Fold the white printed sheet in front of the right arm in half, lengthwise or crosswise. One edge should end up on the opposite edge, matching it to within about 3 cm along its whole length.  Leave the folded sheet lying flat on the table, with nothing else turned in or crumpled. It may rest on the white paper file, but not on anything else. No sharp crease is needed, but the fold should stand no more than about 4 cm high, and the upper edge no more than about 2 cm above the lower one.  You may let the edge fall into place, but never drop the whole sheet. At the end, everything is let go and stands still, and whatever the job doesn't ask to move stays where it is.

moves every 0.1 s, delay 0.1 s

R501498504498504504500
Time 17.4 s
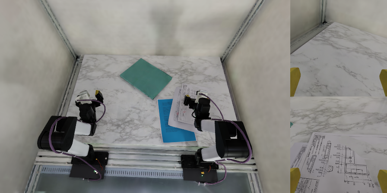C562 R579710369512545589599502486093 L412697369473516595594484530093

R503496507497509507500
R505493513495514512490
R506487519495519515490
R507487520494522517488
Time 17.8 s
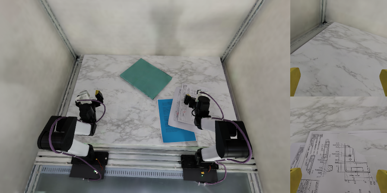C562 R580709371515550585597510477084 L412697369473516595594484530093

R508491517492524518493
R510498513490525518489
R510503511488525518493
R510508509487525518490
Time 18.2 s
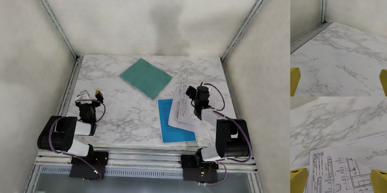C562 R582704378522557579587525458072 L412697369473516595594484530093

R509508509487525518493
R508507508488525518489
R509507508488525518493
R509508507488525518492
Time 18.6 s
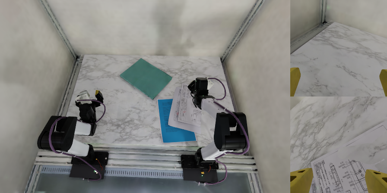C562 R583704383525566570573535441061 L412697369473516595594484530093

R510508507488525517495
R511510506487525517494
R512510506487526518500
R512512506487526518500
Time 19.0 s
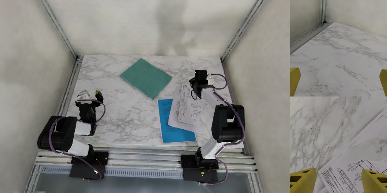C562 R584704389526576560552541425053 L412697369473516595594484530093

R509514505487525519500
R507516503486524520495
R506517503486523520495
R505518502486523520494
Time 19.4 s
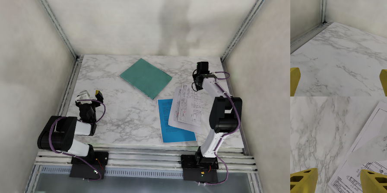C562 R587706394524584548526542413049 L412697369473516595594484530093

R503519501486523520500
R501517496488517515500
R501516494488515514500
R501515493489514512500
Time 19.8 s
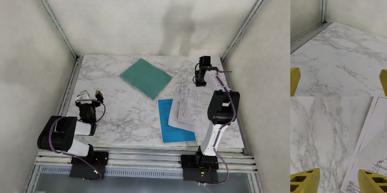C562 R589709398517591538501538408045 L412697369473516595594484530093

R502514497490514512500
R502514496490512510500
R501514495490511510495
R501514495490511510495
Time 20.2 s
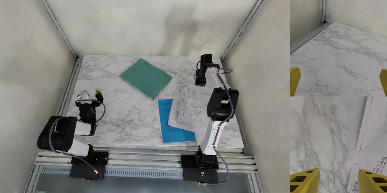C562 R589710401513593534489536407044 L412697369473516595594484530093

R501514496490511510500
R501513494491509508500
R501511491492507506500
R500510488492504504500
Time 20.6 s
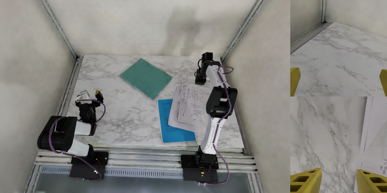C562 R590712403509595531480532407041 L412697369473516595594484530093

R500508490493503503500
R501508491494503502500
R501508492494503502500
R501508492494502502500
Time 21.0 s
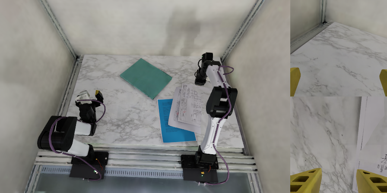C562 R590712402508595530478531407041 L412697369473516595594484530093

R501508492494502502500
R501508492494502502500
R502508493494502502500
R502508493494502502500
R502508493494502502500
R502508492494502502500
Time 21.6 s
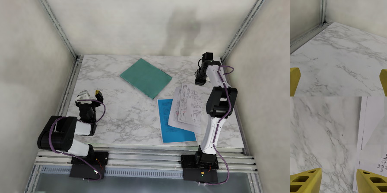C562 R590712402508595529478530407041 L412697369473516595594484530093

R501508492494502502500
R502516489491501502500
R502523485487501503500
R502532483482500504500
R502537481479499504500
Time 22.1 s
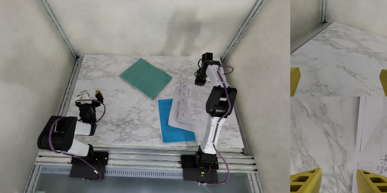C562 R590714402507596526477527407041 L412697369473516595594484530093

R501534482481499504500
R500529480483499503500
R500521481487499503500
R500517484490499502500
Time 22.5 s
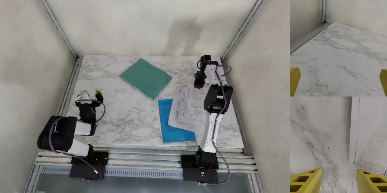C562 R590723401504599515477516404041 L412697369473516595594484530093

R501516486492500502500
R501517487492500502500
R501517486492500502500
R501517487492500501500
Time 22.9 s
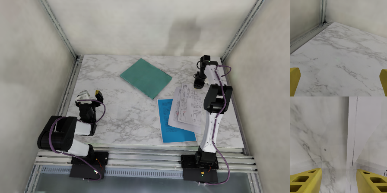C562 R590724400504599514477515404041 L412697369473516595594484530093

R501516487493500501460
R501516487493500501460
R500516487493500502481
R500515487493500502493
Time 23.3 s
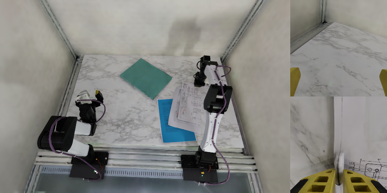C562 R590724400503599514477514404008 L412697369473516595594484530093

R500514487493500501493
R501514487493500501493
R502503492496500501493
R502492497500500500493
R503480499504500499493
R503467501509500498493
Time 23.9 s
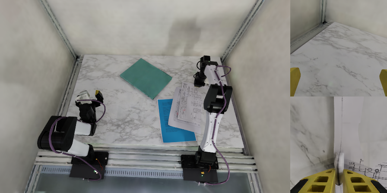C562 R590724401503599515477515404008 L412697369473516595594484530093

R502455499512500498493
R503444500516500497493
R502443498518500496493
R501449494518500496493
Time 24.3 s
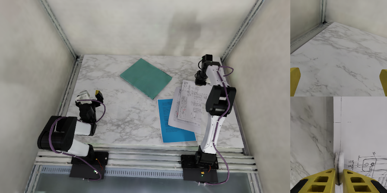C562 R590715400505597524477525406008 L412697369473516595594484530093

R501461493515500496493
R502470495512500496493
R503479500508500496493
R503486501505500497493
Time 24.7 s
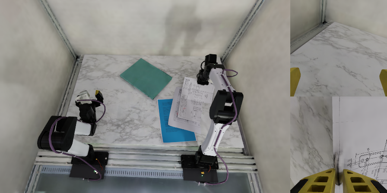C562 R590706397506593537478537410008 L412697369473516595594484530093

R503489500503501497493
R503490498502501497493
R503490497501501497493
R503490497501501497493
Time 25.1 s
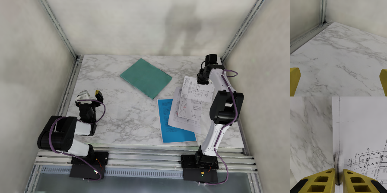C562 R590705398507592539478540411008 L412697369473516595594484530093

R503489497501501497493
R503490497501501497493
R503490497501501497493
R503490497501501497493
R503490497501500497493
R503490497501501497493
R503490497
R502490497
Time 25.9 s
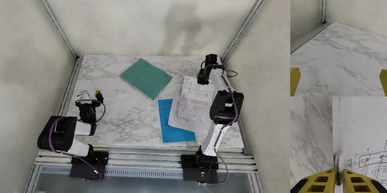C562 R590705398507592539478540411008 L412697369473516595594484530093

R502490497
R502490497
R501479491504500497493
R501467485507500497493
R499455473514500496493
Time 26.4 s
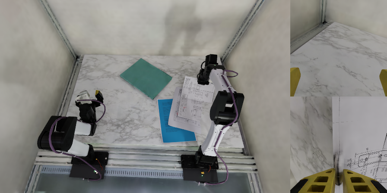C562 R590704396508591540478540411008 L412697369473516595594484530093

R497449468519500495493
R494457464522500494493
R493464470525500494493
R495478484520500495493
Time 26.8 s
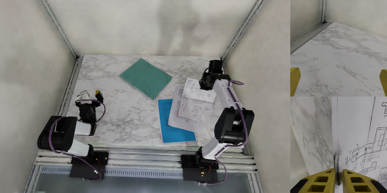C562 R588691383512584553480555419008 L412697369473516595594484530093

R496485485518501496493
R495488482519501496493
R493491475518501496493
R493488472517501496493
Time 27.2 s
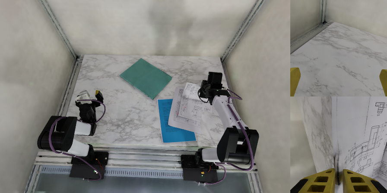C562 R586690372515574565484567428008 L412697369473516595594484530093

R494486475517501497493
R494490472515502498493
R494499470512502498493
R494506470510502499493
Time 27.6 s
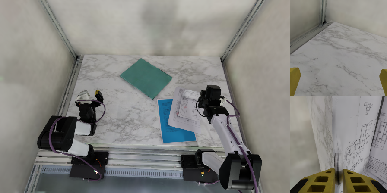C562 R582689359517563575487577438008 L412697369473516595594484530093

R495511471509502499493
R495515471506503500493
R495517472504503500493
R497513479503503501493
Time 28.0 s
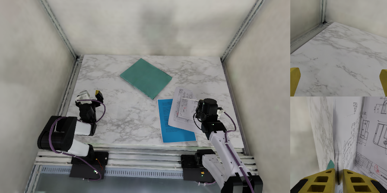C562 R578695347517559579489580442008 L412697369473516595594484530093

R498519478501503501493
R498525476499503501493
R498522481498503500493
R499523483496503501493
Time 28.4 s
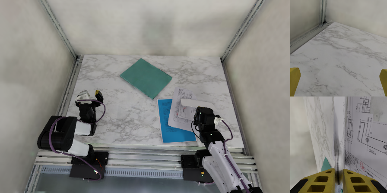C562 R577700341517558579488581443008 L412697369473516595594484530093

R500525483495503501493
R500528482494503501493
R500527483493502500493
R501517486493503500515
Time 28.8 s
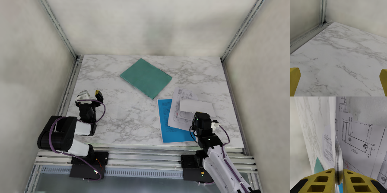C562 R575707336516561577487579440008 L412697369473516595594484530093

R501510487493503501515
R500505482489502501535
R498502477485502502524
R497488477482502503535
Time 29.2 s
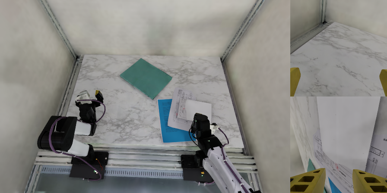C562 R575710332516567573486574435038 L412697369473516595594484530093

R497476479480502504524
R498466481478501504532
R497465480475500504520
R498473480477500504518
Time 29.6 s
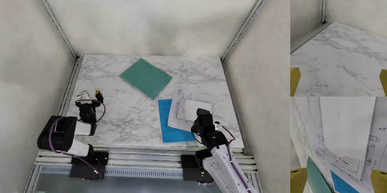C562 R574697329514576563482565426085 L412697369473516595594484530093

R498480481480500503508
R499495482484500503505
R499502485487500502500
R499505489491500502500
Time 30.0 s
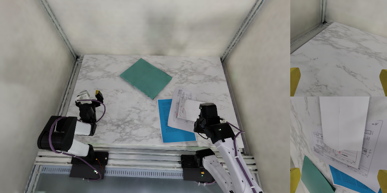C562 R573691327513583555481556419092 L412697369473516595594484530093

R499502493493500502500
R498500495495500502500
R498500497495500502500
R498499497496500502500
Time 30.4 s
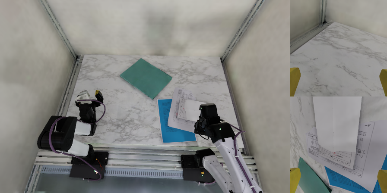C562 R574692325512585552481553417092 L412697369473516595594484530093

R498499498496500502500
R498499498496500502500
R498499498496500502500
R498499498496500502500
R498498498496500501500
R498498498496500501500
R499499498497500501500
R499499498
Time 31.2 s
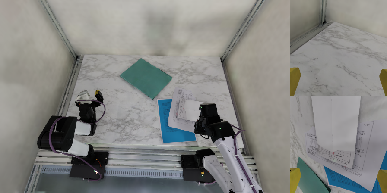C562 R573692325512586550481552416092 L412697369473516595594484530093

R499499498
R499499498
R499499498
R499499498
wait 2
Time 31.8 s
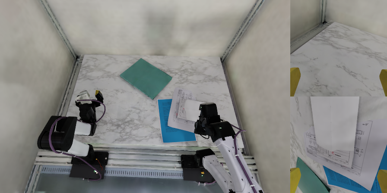C562 R573692325511586549481550416092 L412697369473516595594484530093

hold
hold
hold
hold
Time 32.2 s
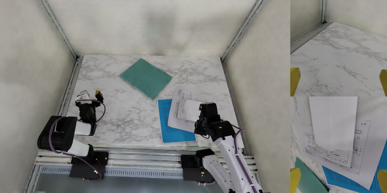C562 R573692324511587548481549415092 L412697369473516595594484530093

hold
hold
hold
hold
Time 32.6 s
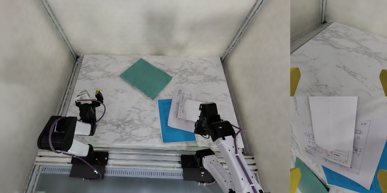C562 R573692324511587548481550415092 L412697369473516595594484530093

done
